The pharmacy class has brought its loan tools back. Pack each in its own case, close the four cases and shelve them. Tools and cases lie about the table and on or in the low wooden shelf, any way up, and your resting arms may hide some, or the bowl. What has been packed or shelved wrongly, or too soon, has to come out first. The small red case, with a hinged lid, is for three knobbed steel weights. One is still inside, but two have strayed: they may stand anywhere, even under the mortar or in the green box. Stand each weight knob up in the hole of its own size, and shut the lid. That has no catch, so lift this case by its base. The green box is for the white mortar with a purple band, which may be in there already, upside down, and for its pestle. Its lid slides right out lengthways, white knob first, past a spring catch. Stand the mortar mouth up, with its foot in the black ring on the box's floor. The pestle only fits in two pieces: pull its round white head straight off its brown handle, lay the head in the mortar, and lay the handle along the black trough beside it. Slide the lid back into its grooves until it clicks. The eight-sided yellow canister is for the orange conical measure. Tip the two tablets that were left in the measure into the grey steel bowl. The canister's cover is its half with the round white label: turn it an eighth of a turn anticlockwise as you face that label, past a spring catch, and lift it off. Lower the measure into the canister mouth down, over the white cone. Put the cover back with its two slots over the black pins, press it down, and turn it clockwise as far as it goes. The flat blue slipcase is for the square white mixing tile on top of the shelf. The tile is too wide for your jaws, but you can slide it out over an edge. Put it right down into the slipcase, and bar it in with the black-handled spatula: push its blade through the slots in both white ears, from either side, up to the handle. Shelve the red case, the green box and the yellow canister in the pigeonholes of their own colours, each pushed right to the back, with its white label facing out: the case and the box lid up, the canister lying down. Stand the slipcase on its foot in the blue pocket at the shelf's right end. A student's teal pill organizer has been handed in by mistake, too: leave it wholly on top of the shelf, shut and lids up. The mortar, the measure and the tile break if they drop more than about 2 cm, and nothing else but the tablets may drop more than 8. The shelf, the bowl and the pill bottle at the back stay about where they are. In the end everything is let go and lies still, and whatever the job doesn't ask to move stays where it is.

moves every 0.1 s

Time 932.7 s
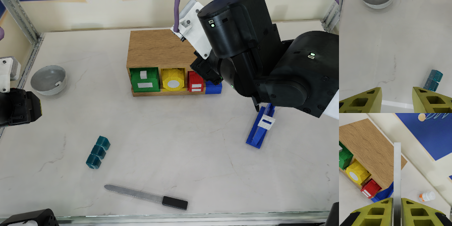C557 R516583346482548586571446545006 L417605322492587549599500516029

R551495489482520513495
R551497488483520512495
R551498487483521512495
R550499485484521512495
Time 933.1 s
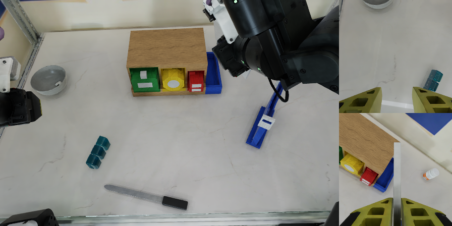C557 R528581346491558581585462537006 L417605322492587549599500516029

R549499485484522512495
R548500484485522512495
R547501484485523511495
R545502484486524511495
